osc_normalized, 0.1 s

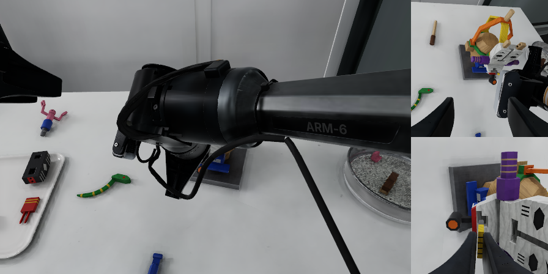R 343 -4 156, 62 -14 -77, 73 -27 63, 4. L 286 176 304, 57 -56 -60, -41 -83 39, 49. Camera -2 -21 470, 76 1 -65, 0 -100 -1

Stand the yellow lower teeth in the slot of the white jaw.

[0.014, -0.002, -0.011, -0.012, -0.003, 0.010, 1.00, 0.000, 0.000, 0.000, 0.000, 0.000, 0.000, 0.00]
